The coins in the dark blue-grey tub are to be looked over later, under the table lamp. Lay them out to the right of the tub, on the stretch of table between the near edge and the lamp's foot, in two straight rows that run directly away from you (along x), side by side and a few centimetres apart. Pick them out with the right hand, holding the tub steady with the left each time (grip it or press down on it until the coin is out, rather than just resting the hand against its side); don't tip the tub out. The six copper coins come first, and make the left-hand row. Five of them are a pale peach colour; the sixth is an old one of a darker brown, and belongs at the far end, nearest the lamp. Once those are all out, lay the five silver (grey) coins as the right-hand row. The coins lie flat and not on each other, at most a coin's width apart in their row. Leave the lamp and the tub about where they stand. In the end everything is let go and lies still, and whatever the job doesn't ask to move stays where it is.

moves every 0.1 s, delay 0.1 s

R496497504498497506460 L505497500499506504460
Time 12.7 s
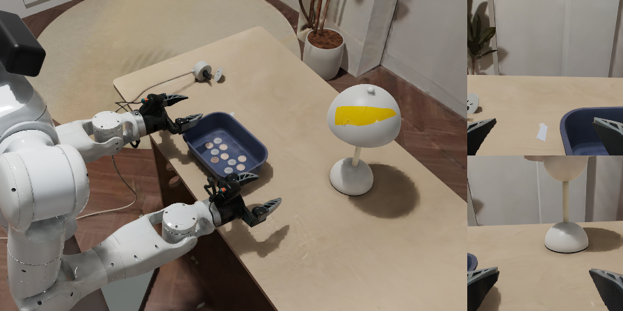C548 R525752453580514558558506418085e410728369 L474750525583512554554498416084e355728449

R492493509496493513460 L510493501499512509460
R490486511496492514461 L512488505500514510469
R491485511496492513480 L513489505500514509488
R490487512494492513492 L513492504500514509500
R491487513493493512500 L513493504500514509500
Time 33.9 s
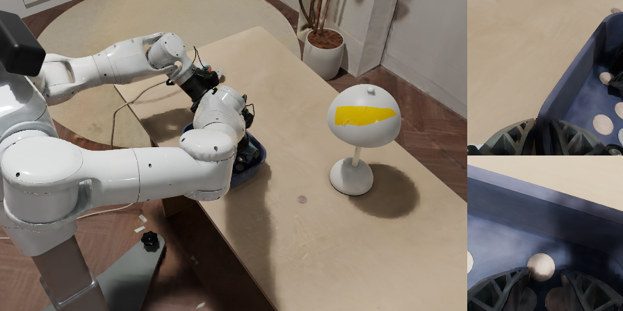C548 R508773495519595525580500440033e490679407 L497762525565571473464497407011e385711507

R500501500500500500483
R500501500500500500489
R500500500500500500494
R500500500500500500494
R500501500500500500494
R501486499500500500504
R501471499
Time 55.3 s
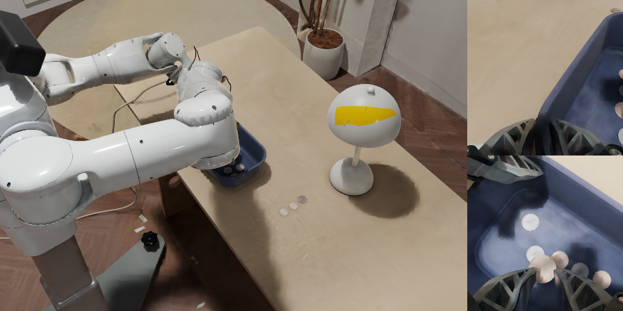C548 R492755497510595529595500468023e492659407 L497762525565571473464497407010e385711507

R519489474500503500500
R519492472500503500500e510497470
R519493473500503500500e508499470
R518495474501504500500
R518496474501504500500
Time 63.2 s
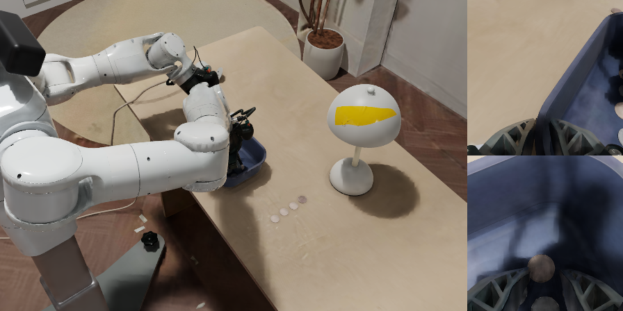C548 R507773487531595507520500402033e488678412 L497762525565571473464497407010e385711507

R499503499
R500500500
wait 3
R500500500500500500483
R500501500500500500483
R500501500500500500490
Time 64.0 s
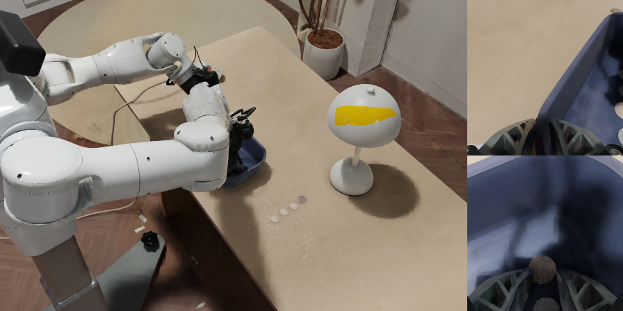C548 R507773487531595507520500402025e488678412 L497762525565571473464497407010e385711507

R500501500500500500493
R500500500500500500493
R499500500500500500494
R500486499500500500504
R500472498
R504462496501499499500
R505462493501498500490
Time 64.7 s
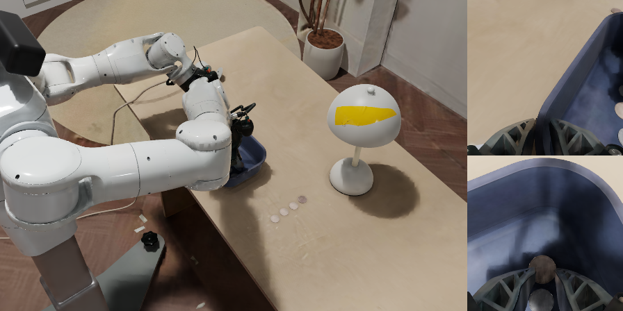C548 R507765486531595506521500402023e490674408 L497762525565571473464497407010e385711507

R507467485501497500490
R509470480501496500504
R510478474501495500500
R511482472501495499500
R511488469500494499500
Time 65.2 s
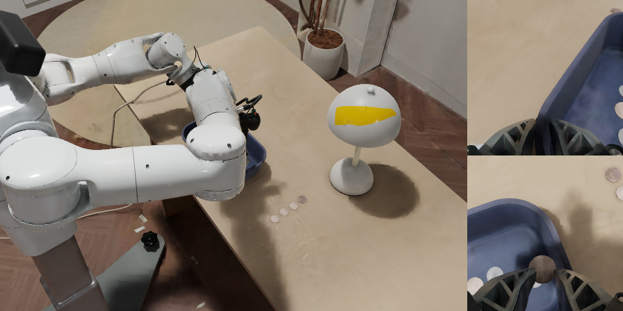C548 R511753474530595509527500404023e496666395 L497762525565571473464497407010e385711507

R511492468500494500500
R512495467500495500500
R512497466500495500500
R511501467500494500500e500501461
R511503467500494499500e498503462
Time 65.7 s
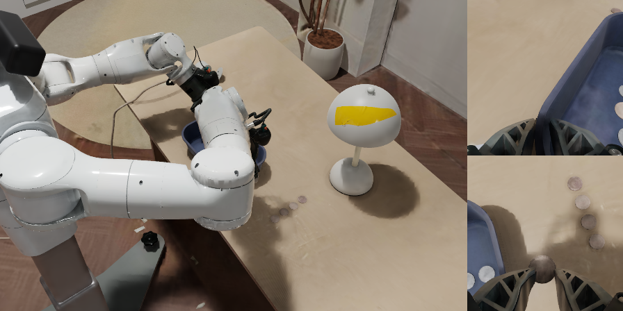C548 R516752459529595511536500407023e498663379 L497762525565571473464497407010e385711507

R509508468501495500500
R509511469501495500500
R508519470499496500500
R507523474499496501500
R504526482500497501500
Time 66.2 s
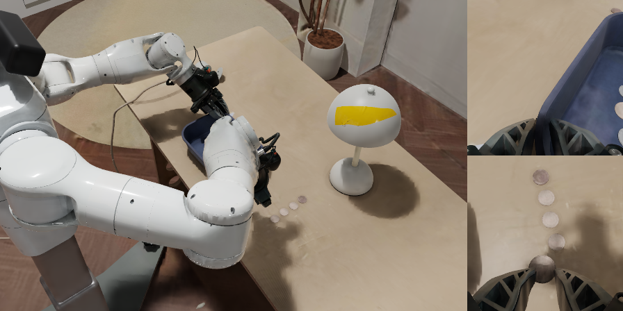C548 R521758444528595514545500411023e497664364 L497762525565571473464497407010e385711507

R505525487
R502522492
R502512495
R501509499e499508499
R501509501500499499500e499509501
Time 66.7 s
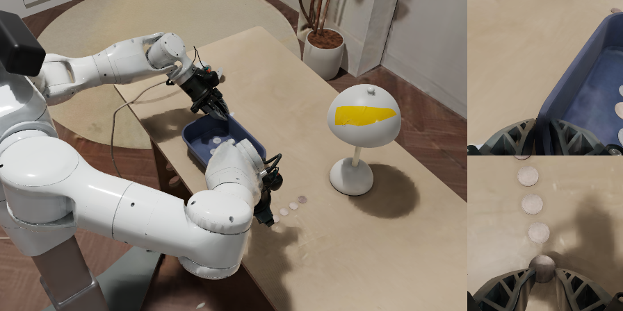C548 R522768439527595514547500412023e496668361 L497762525565571473464497407010e385711507

R500510500
R501508501
R502507501
R501507500
R501507500
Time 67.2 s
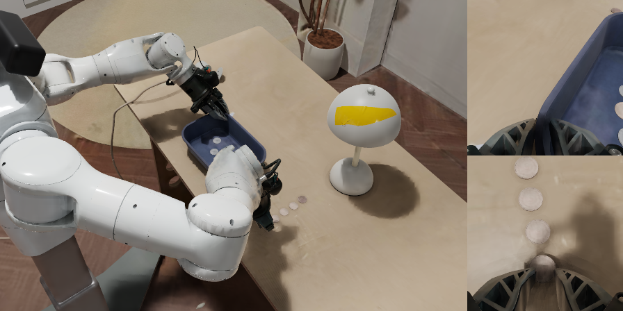C548 R522773439527595515547500412023e496671362 L497762525565571473464497407010e385711507

R501506500
R501503501
hold
hold
hold
R500500500500500500514
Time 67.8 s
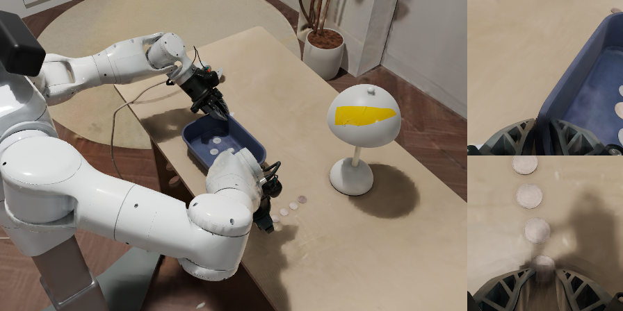C548 R522774439527595515547500412023e496671363 L497762525565571473464497407010e385711507

R501500500500500500510
R500487501500500500506
R499473501
R500464508501497499500
R499463513501494499500
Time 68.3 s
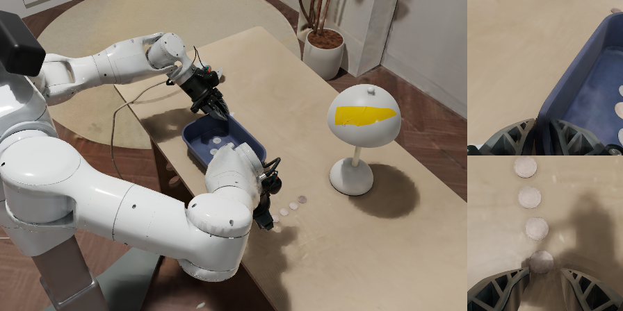C548 R522769439527595514548499412033e496669362 L497762525565571473464497407010e385711507

R495467518501491500500
R493470522502489499500
R490476527501487499500
R488480531501485499500
R488484533501483500500e503502514
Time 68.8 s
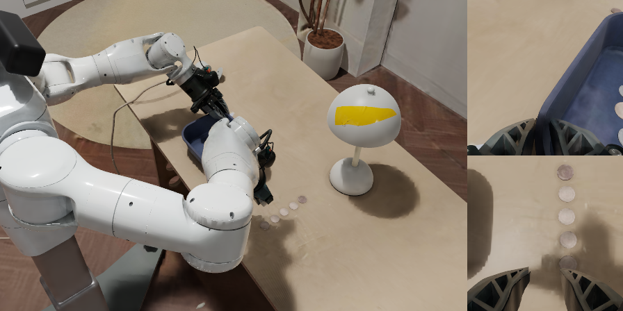C548 R516755450523595520566500425033e497665364 L497762525565571473464497407010e385711507

R490487531501483499500e502504515
R488492532501484500500
R487494532501484500500
R488494533501484499500
R488495532501483499500
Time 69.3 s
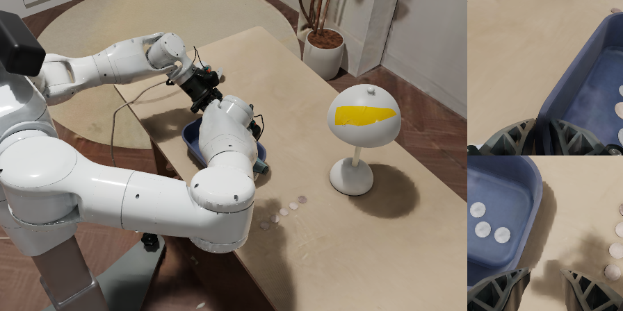C548 R510752464516595526584500446033e498665373 L497762525565571473464497407010e385711507

R488497532500483500500
R489498532500484500500
R489499533501484499500
R488501532501483499500
R488505530500484500500e496489533
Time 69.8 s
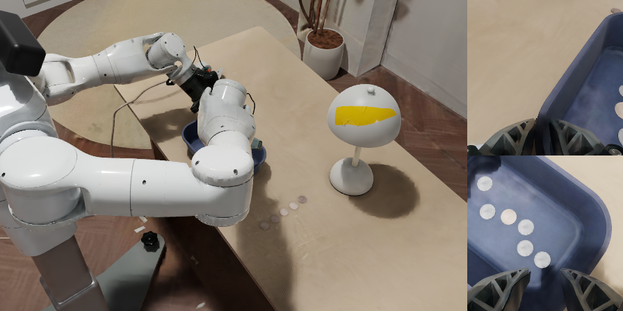C548 R503752480508595530597500475033e498666386 L497762525565571473464497407010e385711507

R488508529500485500500e495486536
R493510527500485498500
R492514526500485498500
R496509515500492499500
R498513509500495500500
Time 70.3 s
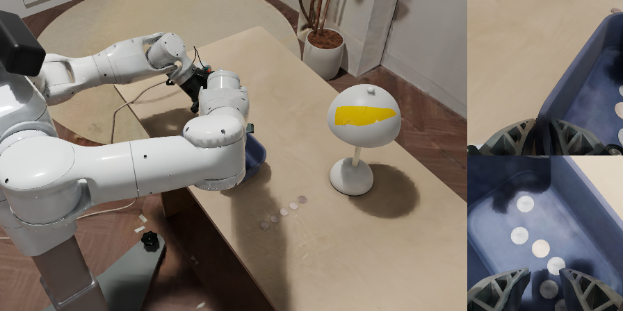C548 R496758494499595531600500502033e494663402 L497762525565571473464497407010e385711507

R499516509500495500500e493498519
R496518509499495499500e492498521
R501509505499497498500
R503507502
R502509501
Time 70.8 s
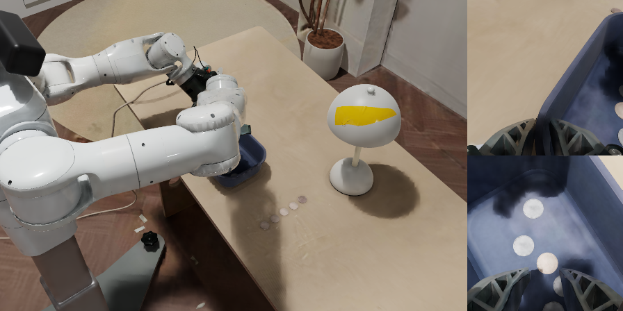C548 R495764498497595531600500508033e492664409 L497762525565571473464497407010e385711507

R500510501
R500508501
R501507501
R501507501
R501507501
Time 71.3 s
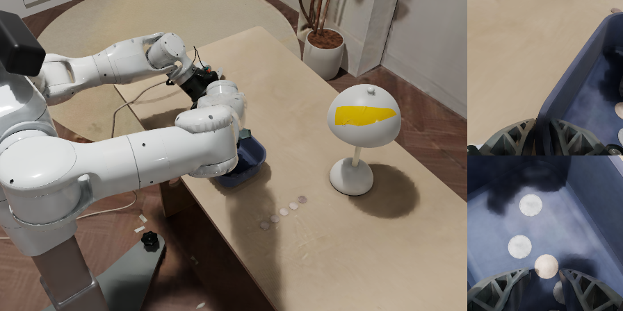C548 R495768498497595531600500509033e491666410 L497762525565571473464497407010e385711507

R500506500e498498505
R501503500e498496504
R503500500
R503498501
R501498501
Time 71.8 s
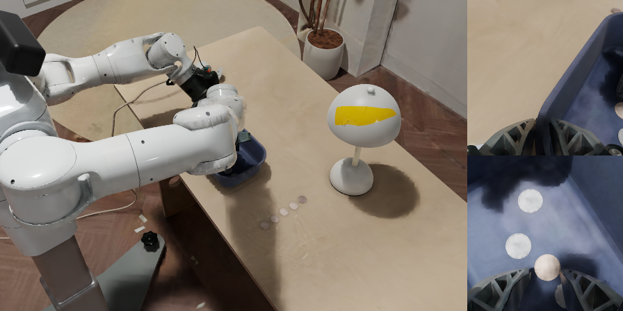C548 R494771498497595530600500508033e490667412 L497762525565571473464497407010e385711507

R501498501
R501498501
hold
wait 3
R501503499
R501506498
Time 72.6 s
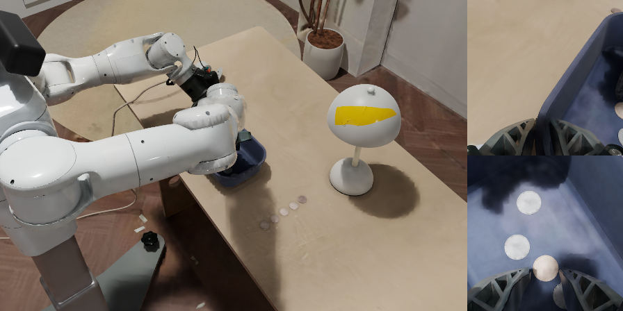C548 R495770498497595531600500509033e490666412 L497762525565571473464497407010e385711507

R502507497
R502506498
R501505499
R500505499
R500504499
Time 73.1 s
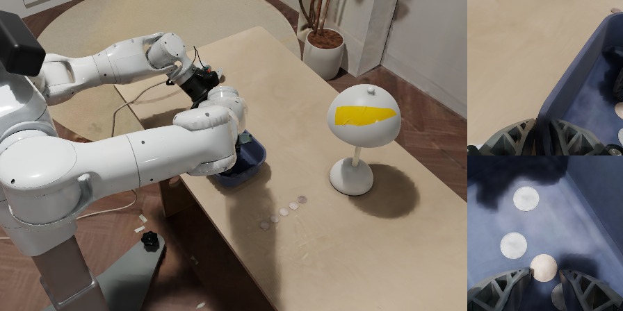C548 R495772497497595531600500509033e490667412 L497762525565571473464497407010e385711507

R501503499
R500503499
R500504499
R500504499
R500500500
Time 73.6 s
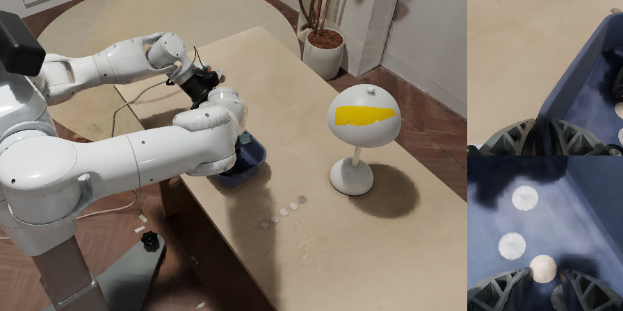C548 R495773498498595531600500508033e490668412 L497762525565571473464497407010e385711507

hold
hold
hold
hold
R500501500500500500484
R500501500500500500484
